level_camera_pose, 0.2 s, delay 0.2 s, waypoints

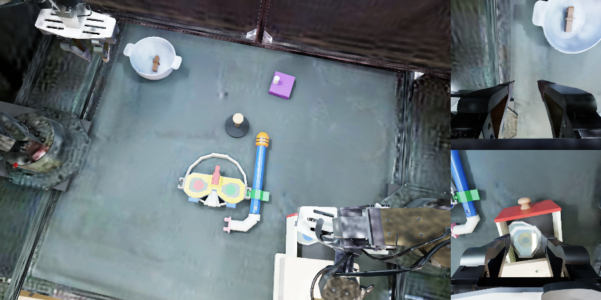R 199 584 7, 0 100 0, 96 0 -27, 41. L -289 579 382, 0 100 1, 99 0 -14, 30. Camera 727, 1 96 27, 100 -1 0
R550646252500600500596500473041 L428645345500600501599500486030

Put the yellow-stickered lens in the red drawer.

R550648248501600500600499491000 L428645345501600500599499486030
